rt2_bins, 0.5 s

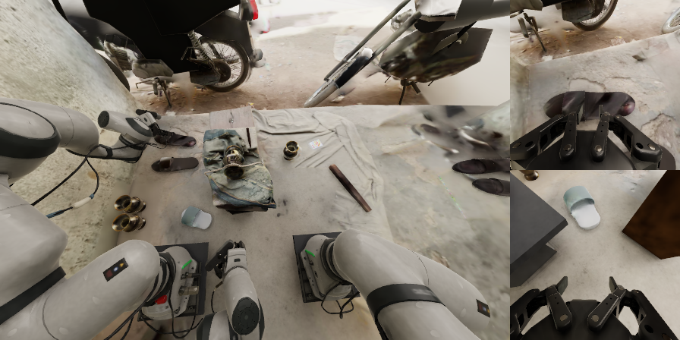R 30 100 87, 33 23 -91, 64 -77 4, 89. L 714 488 105, 47 -19 -86, -29 -96 5, 40. Camera 97 5 864, 40 -7 -91, -7 -100 5

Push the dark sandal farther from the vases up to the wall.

0 128 128 128 128 128 128 1 128 128 128 128 128 128 140
